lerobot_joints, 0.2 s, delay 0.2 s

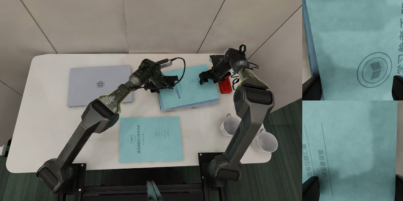R joints -10 126 -95 7 60 -21, 436 -353 48, 3 15 -99, 13 -98 -14, 67. L joints -42 152 -140 -16 66 -45, 395 -125 54, 5 -36 -93, 12 -92 37, 68. Camera -8 1 864, 38 -6 -92, -4 -100 5
{"right_j1.pos": -9.6, "right_j2.pos": 126.4, "right_j3.pos": -94.8, "right_j4.pos": 7.2, "right_j5.pos": 60.4, "right_j6.pos": -20.9, "right_grip.pos": 67, "left_j1.pos": -42.4, "left_j2.pos": 152.2, "left_j3.pos": -139.5, "left_j4.pos": -15.6, "left_j5.pos": 66.0, "left_j6.pos": -44.9, "left_grip.pos": 68}

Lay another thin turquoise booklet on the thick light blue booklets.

{"right_j1.pos": -9.1, "right_j2.pos": 127.9, "right_j3.pos": -97.0, "right_j4.pos": 8.1, "right_j5.pos": 64.7, "right_j6.pos": -22.8, "right_grip.pos": 67, "left_j1.pos": -42.9, "left_j2.pos": 151.7, "left_j3.pos": -139.2, "left_j4.pos": -15.8, "left_j5.pos": 64.5, "left_j6.pos": -46.6, "left_grip.pos": 68}
